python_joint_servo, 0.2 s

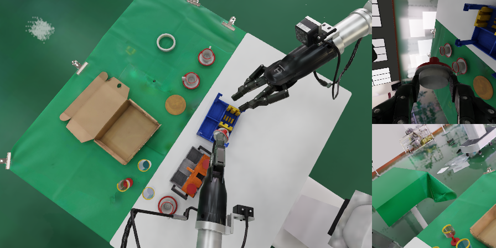R joints 5 77 -102 102 151 -48 22, 352 -116 383, 38 85 -37, 70 -52 -48, 36. L joints -18 -57 122 -109 -111 33 76, 337 -3 298, 35 -83 -42, -15 40 -91, 40. Camera 402 84 886, 8 -13 -99, -83 -55 0
right.servo_j([0.090, 1.342, -1.779, 1.776, 2.631, -0.832, 0.381])
right.gripper.move(0.036)
left.servo_j([-0.322, -0.986, 2.122, -1.898, -1.934, 0.581, 1.324])
left.gripper.move(0.040)

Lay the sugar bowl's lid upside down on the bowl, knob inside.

left.servo_j([-0.368, -0.973, 2.200, -1.962, -1.657, 0.536, 1.201])
left.gripper.move(0.026)
